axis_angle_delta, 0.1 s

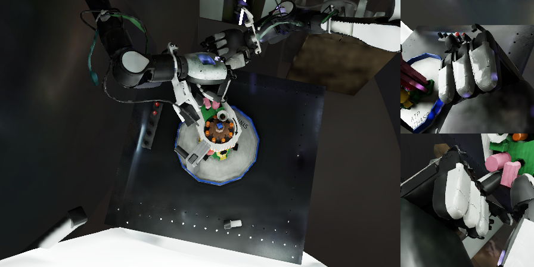R 392 -40 180, 14 12 -98, 54 -84 -2, 11, tips 20 89 70, 20 53 75, 16 74 8, 35 72 0, 52 73 -14. L 290 -46 144, 96 -18 22, 0 -76 -65, 89, tips 29 -127 71, 26 -12 75, 20 -72 11, 36 -69 -3, 50 -67 -14. Camera 735 22 1182, -25 -5 -97, -22 98 0

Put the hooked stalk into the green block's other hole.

right position: 0.0 -0.1 -0.5; rotation: 0.05 0.17 -0.98 0.3; gripper: 0.0; thumb: 0.0 0.0 0.0; ring: 0.0 0.0 0.0
left position: 0.0 0.0 0.0; rotation: -0.01 1.00 0.05 0.1; gripper: 9.5; thumb: 0.0 0.0 0.0; index: 0.0 -0.1 0.0; middle: 0.0 0.0 0.0
